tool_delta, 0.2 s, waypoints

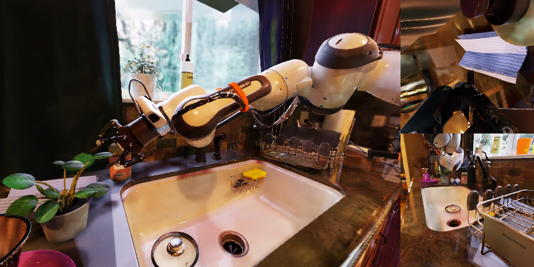R -266 177 425, -79 58 -21, 58 81 9, 56. Camera 281, 1 20 98, 100 -7 0

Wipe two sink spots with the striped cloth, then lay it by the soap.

R491465446489505501512
